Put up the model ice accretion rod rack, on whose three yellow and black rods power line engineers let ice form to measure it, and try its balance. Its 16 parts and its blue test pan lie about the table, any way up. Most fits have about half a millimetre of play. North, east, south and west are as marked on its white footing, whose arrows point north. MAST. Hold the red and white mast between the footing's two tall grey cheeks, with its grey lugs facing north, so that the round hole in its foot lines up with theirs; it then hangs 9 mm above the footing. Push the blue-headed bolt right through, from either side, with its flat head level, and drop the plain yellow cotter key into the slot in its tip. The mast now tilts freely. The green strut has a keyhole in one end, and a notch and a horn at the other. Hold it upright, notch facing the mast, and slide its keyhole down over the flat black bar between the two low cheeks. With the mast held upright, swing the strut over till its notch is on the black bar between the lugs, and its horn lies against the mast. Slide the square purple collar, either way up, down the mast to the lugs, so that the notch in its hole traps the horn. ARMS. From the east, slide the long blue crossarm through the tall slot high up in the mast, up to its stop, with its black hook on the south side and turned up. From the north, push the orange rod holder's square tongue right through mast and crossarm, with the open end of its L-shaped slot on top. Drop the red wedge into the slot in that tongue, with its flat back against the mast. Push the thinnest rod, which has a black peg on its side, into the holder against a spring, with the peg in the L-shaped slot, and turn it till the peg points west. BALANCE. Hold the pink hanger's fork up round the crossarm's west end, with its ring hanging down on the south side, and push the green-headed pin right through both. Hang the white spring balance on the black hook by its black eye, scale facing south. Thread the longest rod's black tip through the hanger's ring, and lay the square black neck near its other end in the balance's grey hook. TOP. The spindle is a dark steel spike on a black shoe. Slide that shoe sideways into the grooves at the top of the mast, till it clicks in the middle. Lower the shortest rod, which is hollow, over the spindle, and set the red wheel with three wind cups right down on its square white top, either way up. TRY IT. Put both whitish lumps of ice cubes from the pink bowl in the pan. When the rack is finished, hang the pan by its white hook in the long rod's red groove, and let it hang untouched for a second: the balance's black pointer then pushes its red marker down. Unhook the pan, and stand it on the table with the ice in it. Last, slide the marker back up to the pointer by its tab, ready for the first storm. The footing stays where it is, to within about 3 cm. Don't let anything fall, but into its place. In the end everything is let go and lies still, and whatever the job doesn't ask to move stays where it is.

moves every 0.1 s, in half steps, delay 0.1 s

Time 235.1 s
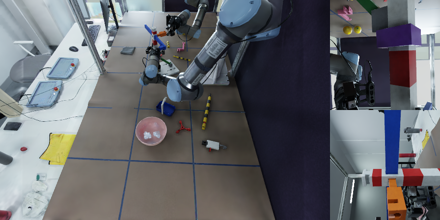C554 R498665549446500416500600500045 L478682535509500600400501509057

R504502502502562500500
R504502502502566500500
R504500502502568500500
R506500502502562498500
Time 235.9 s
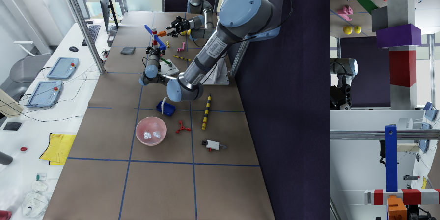C554 R498665549414500450500600500045 L478682535509500600400501509057

R504504500500506500500
hold
hold
hold
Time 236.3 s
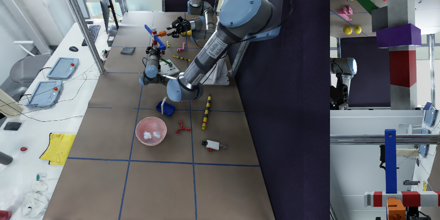C554 R498665550412500453500600500045 L478682535509500600400501509057

hold
hold
hold
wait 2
R500498500502500500465
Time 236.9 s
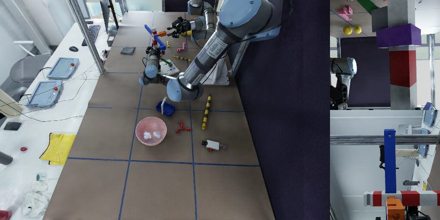C554 R498665549412500453500600500045 L478682535509500600400501509057

R500498500502500500465
R498498500502500500465
R498498500
R498498500500500500480
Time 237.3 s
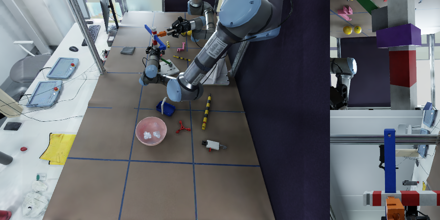C554 R498665549412501453500600501022 L478682535509500600400501509057

R498498502498500500495
hold
hold
hold
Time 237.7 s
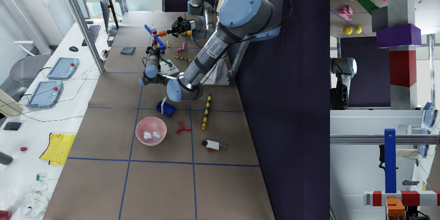C554 R498665549412500453500600500010 L478682535509500600400501509057

hold
hold
hold
hold
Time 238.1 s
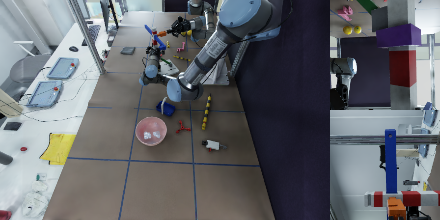C554 R498665550412500453500600500010 L478682535509500600400501509057

R498502496
R494502496
R488502493
R481500489
R477500487
R475498485
R481498489
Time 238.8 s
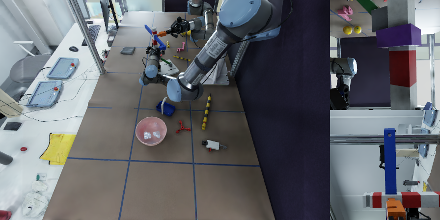C554 R496665549412500453500600500010 L478682535509500600400501509057

R481496489
R481496489
R483496491
R483496491
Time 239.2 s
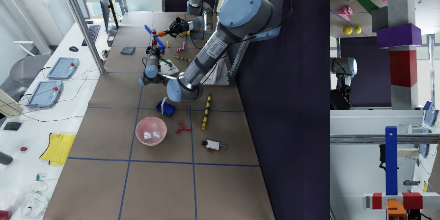C554 R494665547412500453500600500010 L478682535509500600400501509057

R483498491
R483498491
R486498493
R488498493
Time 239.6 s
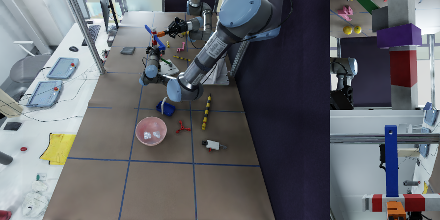C554 R492665546412500453500600500010 L478682535509500600400501509057

R488498493
R488498493
R490498493
R490500493
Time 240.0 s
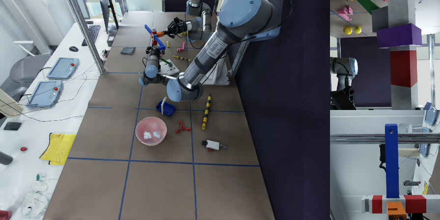C554 R490665546412500453500600500010 L478682535509500600400501509057

R490500493
R492500494
R492500494
R492498494
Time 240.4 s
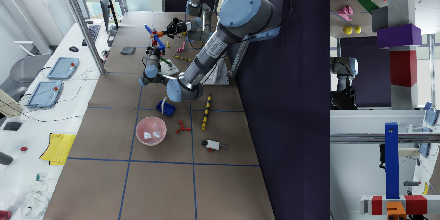C554 R489665545412500453500600500010 L478682535509500600400501509057

R492498494
R492498494
R492498494
R494500496
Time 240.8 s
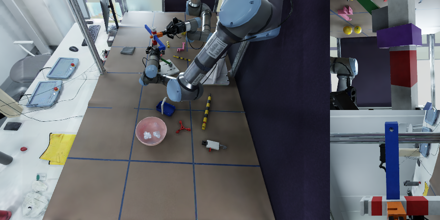C554 R488665544412500453500600500010 L478682535509500600400501509057

R494500496
R494500496
R494500496
R494498494
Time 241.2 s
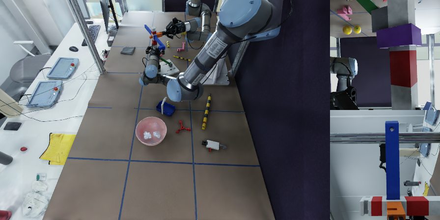C554 R488665544412500453500600500010 L478682535509500600400501509057

R500500500
R500500500
L504500502
L504500502
R510500505500500500526 L504500502
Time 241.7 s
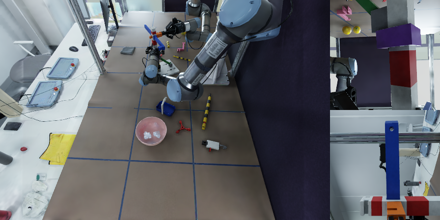C554 R487665544412500453500600500010 L478682535508500600400501508057

R521502511500498502526 L504500502
R529506519504496504526 L504500502
R535508522506492508525
R533510522509490510511
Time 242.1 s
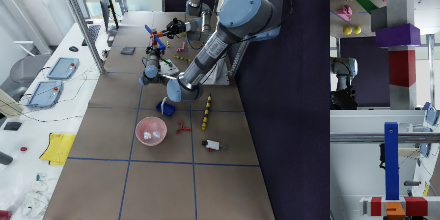C554 R489665545412500453499600500030 L478682535509500600400501509057

R523518521515482515500
R513524519521476521500
R505524516519478519500
R495530516523476523500
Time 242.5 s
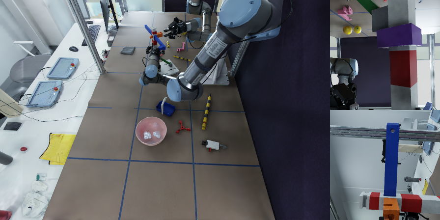C554 R492667548415498447494600505035 L478682535509500600400501509057

R491532515525474525500
R489530513523476523500
R487532513525474527500
R485534513525472527500
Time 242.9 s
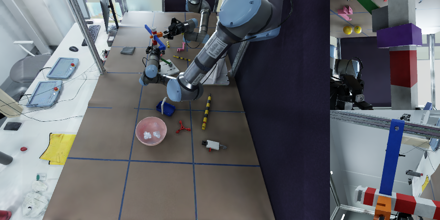C554 R491671549421495438483598514035 L478682535509500600400501509057

R487532511523474525500
R487534513525474527500
R485536513527472527500
R487532511525474525500
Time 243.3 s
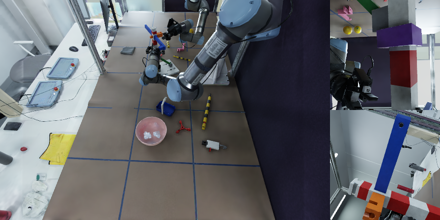C554 R489675551429494429471593521035 L478682535509500600400501509057

R487534511525472527500
R487536513528470529500
R489532511523474525500
R489534511525472527500
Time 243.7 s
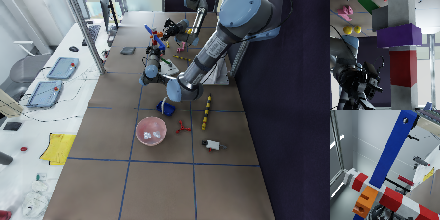C554 R488679552439495421458587527035 L478682535509500600400501509057

R488536509528472529500
R490532509523476525500
R488534509525474527500
R488536509527472527500
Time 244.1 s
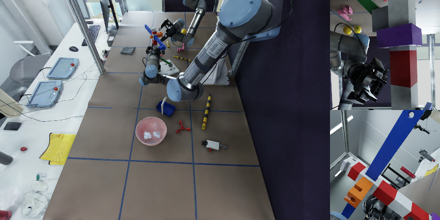C554 R487684553448498414446579530035 L478682535509500600400501509057

R490532507523474523500
R490534507525472527500
R488536509528470529500
R490530507523474525500
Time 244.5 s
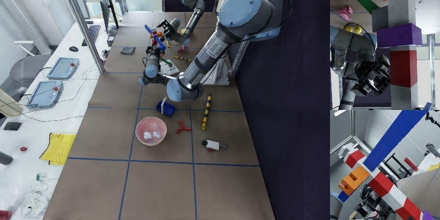C554 R485688554458502409435569532035 L478682535509500600400501509057

R490534509525472527500
R490536509527472527500
R490530507523476523500
R490534507525472527500
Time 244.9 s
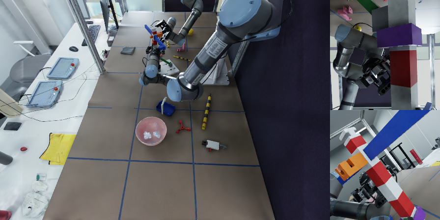C554 R484692555469508405424558530035 L478682535509500600400501509057

R490538507528470529500
R494530504523474525500
R494534504525472527500
R494536504528470529500
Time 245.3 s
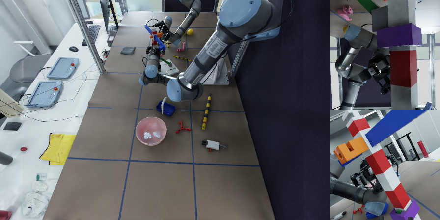C554 R483696556478516404415546527035 L478682535509500600400501509057

R494542504532466532500
R494546504534462534500
R494548504536460536500
R494550504538460538500
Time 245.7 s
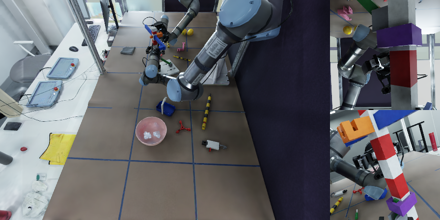C554 R483701556489526404407532519035 L478682535509500600400501509057

R492550504538460538500
R490550503536460538500
R492538502528470529500
R488536501525472527500
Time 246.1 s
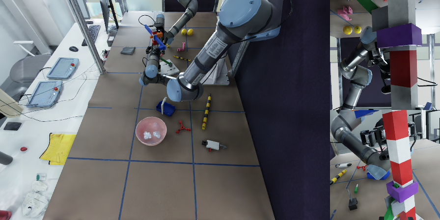C554 R482708557499540408401515507035 L478682535509500600400501509057

R484534499525474525500
R482534497523474523500
R478536495523474525500
R476536495523474525500
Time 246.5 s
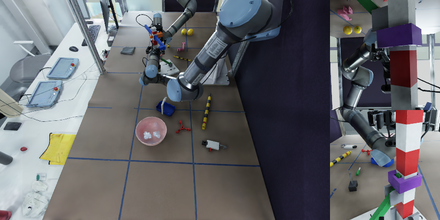C554 R480712557505549413400504497035 L478682535509500600400501509057

R474538493523474525500
R478530495519480519500
R476530495519480519500
R476530495519480519500
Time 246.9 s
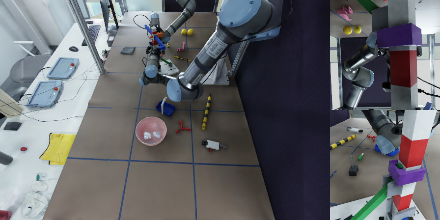C554 R478717557508558419401495487035 L478682535509500600400501509057

R476530495519480519500
R476528495517480517500
R478526495517482517500
R480524493515482515500
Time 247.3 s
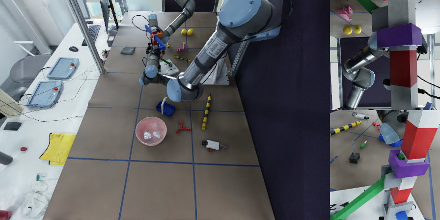C554 R475720556510564424403489478035 L478682535509500600400501509057

R480522495515484515500
R482520495515484513500
R484516495513486513500
R486514495511488511500
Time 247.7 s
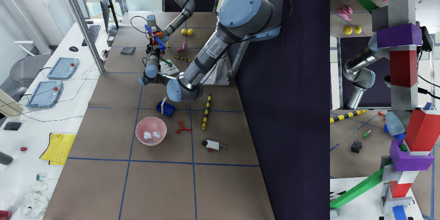C554 R473724556511570429406485471035 L478682535509500600400501509057

R486512495511488511500
R488512495509490510500
R488510495509490510500
R490510495506492508500
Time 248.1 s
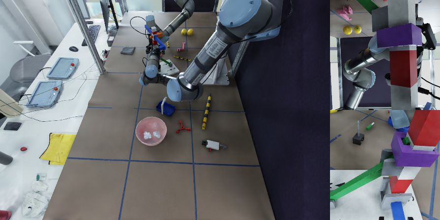C554 R471726556511573433408482465035 L478682535509500600400501509057

R492508494506492508500
R494506494506494508500
R494506494506494506500
R496506494504494506500
